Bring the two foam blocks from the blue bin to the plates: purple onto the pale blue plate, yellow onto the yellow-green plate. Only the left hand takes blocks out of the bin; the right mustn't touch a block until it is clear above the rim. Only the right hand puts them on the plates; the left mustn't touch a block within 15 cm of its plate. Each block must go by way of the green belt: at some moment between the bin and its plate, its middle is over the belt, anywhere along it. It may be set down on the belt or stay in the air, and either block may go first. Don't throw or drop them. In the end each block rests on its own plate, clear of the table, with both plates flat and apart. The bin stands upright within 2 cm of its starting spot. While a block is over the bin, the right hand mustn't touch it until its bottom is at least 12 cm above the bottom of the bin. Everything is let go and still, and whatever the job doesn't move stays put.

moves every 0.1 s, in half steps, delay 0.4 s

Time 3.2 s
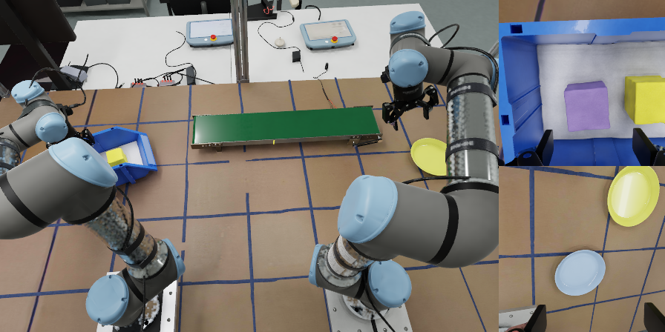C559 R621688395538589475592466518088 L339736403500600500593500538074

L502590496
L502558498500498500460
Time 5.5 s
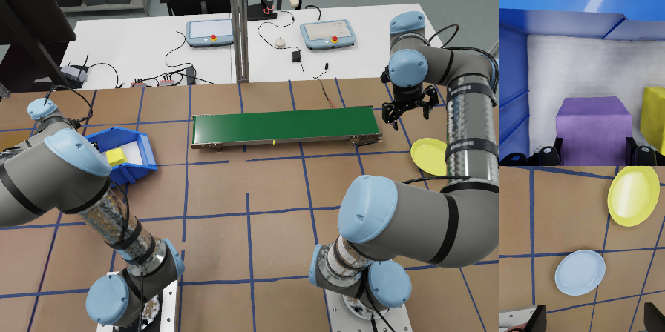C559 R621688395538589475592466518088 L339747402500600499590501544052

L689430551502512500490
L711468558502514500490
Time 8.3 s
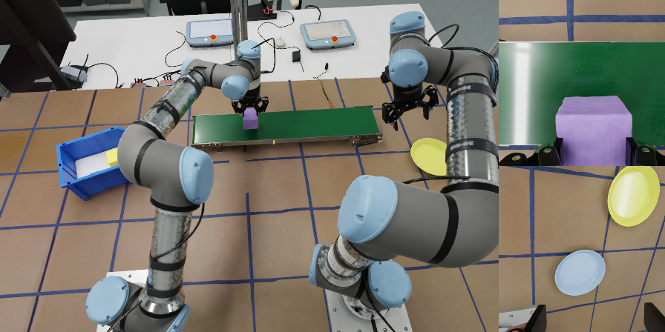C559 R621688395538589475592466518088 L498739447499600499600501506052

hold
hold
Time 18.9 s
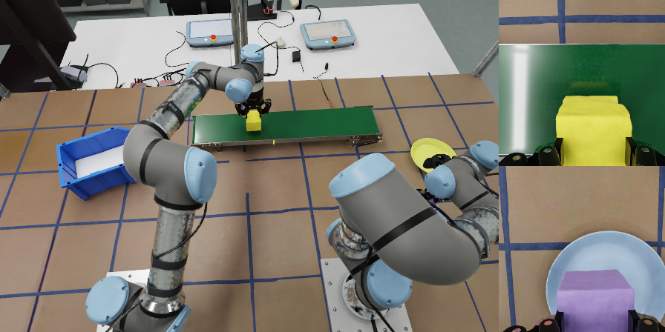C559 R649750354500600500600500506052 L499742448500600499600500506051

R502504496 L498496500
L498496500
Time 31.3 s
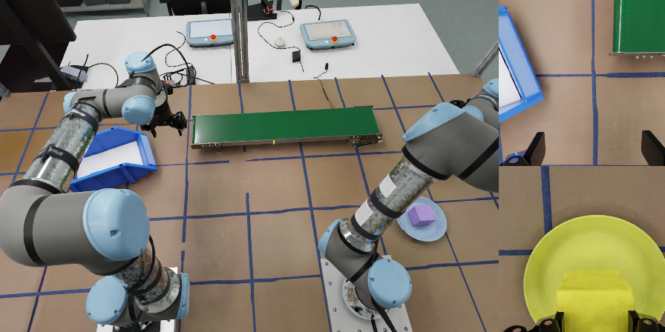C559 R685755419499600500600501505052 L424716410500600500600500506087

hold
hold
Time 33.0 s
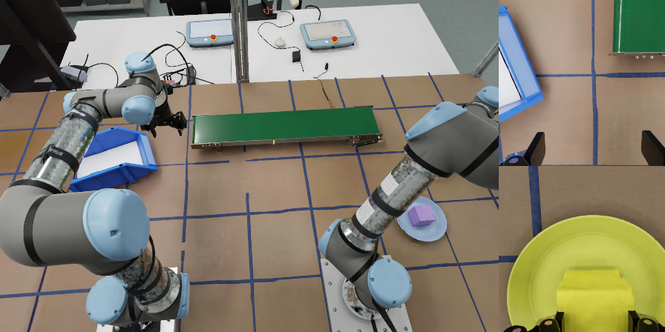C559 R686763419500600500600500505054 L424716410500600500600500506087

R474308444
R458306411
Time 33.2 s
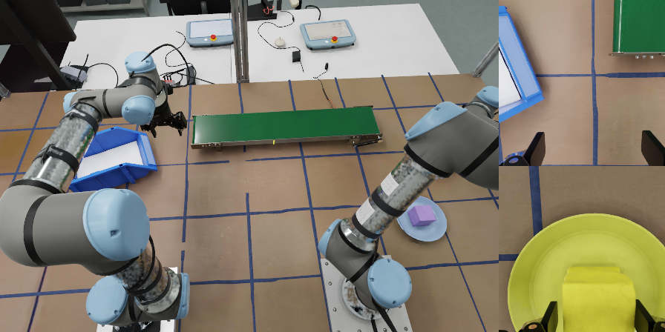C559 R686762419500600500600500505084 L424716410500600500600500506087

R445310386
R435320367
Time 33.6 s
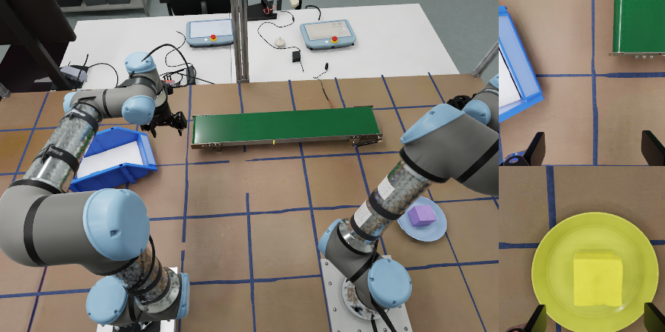C559 R684741415500600500600500505088 L424716410500600500600500506087

R436360372
R447388396
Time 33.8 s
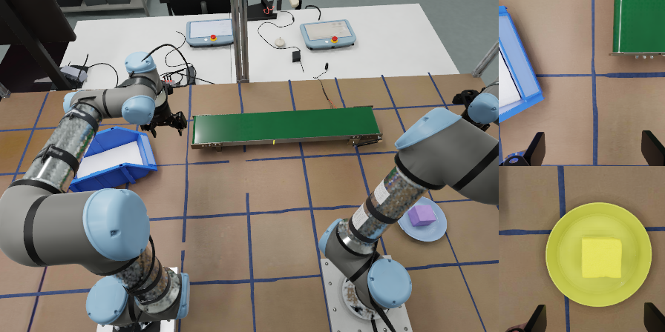C559 R681730408500600500600500505088 L424716410500600500600500506087

R457412417
R472444444
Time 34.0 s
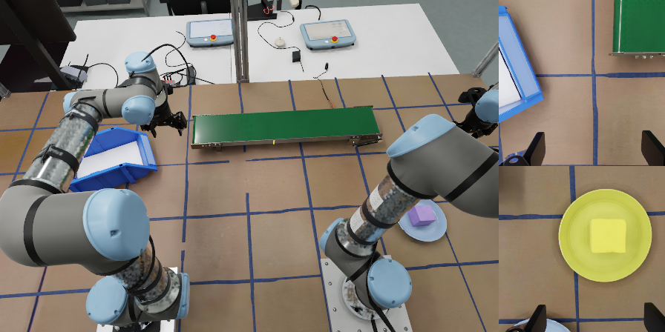C559 R676720399500600500600500505088 L424716410500600500600500506087

R482466465
R489482481
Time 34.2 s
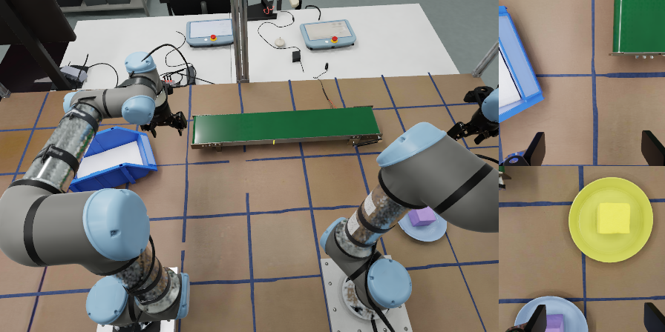C559 R673711392500600500600500505088 L424716410500600500600500506087

R495492490
R496496494
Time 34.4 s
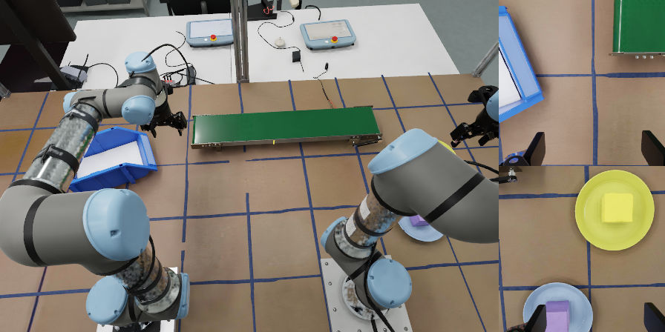C559 R671706388500600500600500505088 L424716410500600500600500506087

R498498496
hold
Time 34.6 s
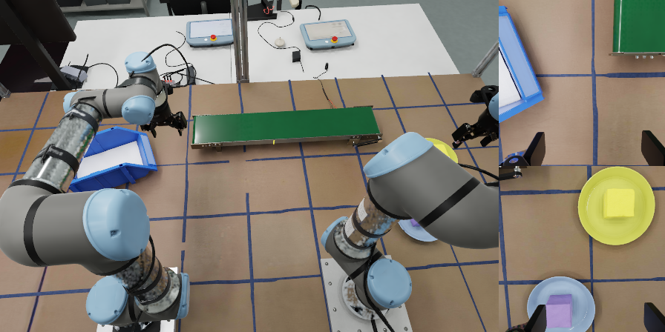C559 R670705386500600500600500505088 L424716410500600500600500506087

hold
hold
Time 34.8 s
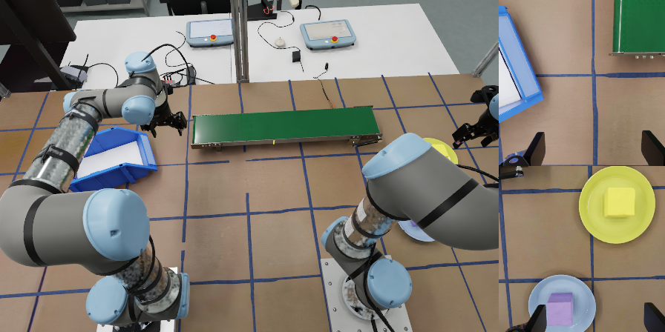C559 R669704385500600500600500505088 L424716410500600500600500506087

hold
hold
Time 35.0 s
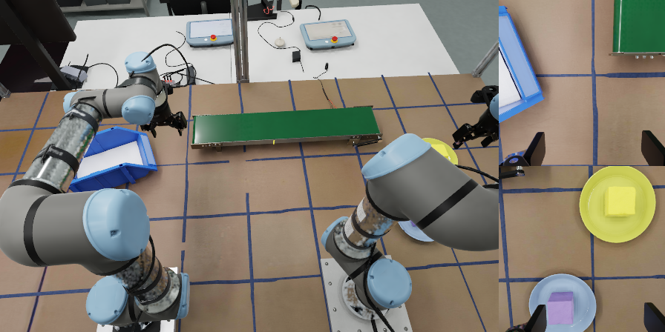C559 R669704385500600500600500505088 L424716410500600500600500506087

hold
hold
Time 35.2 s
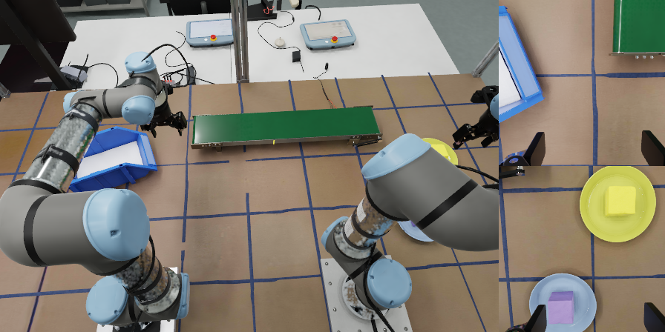C559 R669704385500600500600500505088 L424716410500600500600500506087

hold
hold
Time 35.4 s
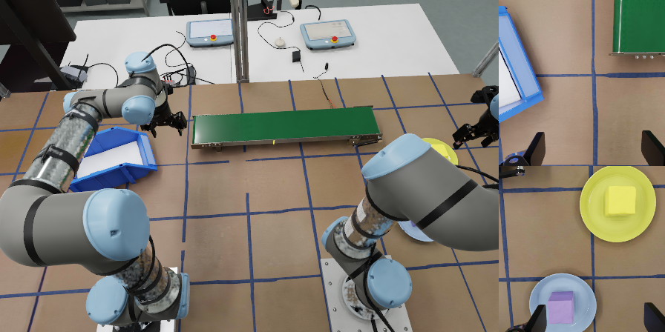C559 R669704385500600500600500505088 L424716410500600500600500506087

hold
hold
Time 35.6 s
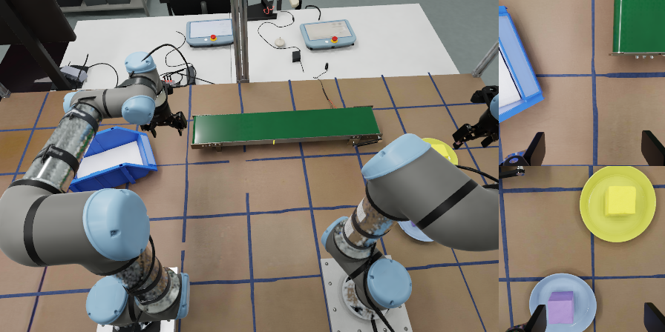C559 R669704385500600500600500505088 L424716410500600500600500506087

hold
hold
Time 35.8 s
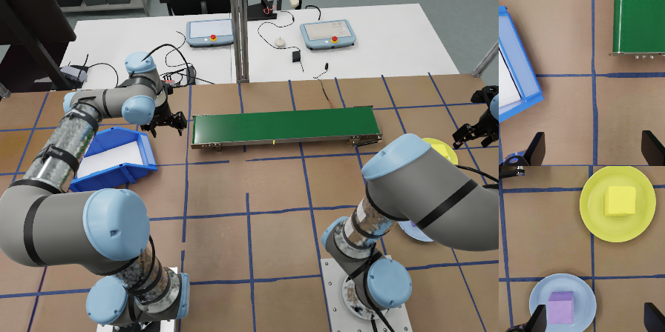C559 R669704385500600500600500505088 L424716410500600500600500506087

hold
hold
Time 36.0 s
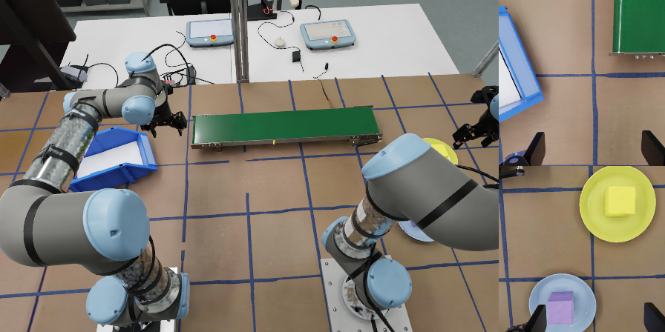C559 R669704385500600500600500505088 L424716410500600500600500506087

hold
hold
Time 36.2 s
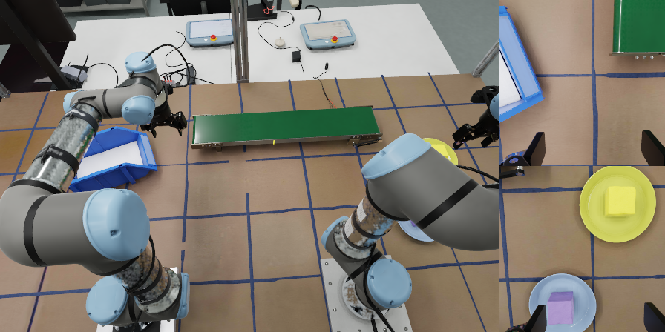C559 R669704385500600500600500505088 L424716410500600500600500506087

done
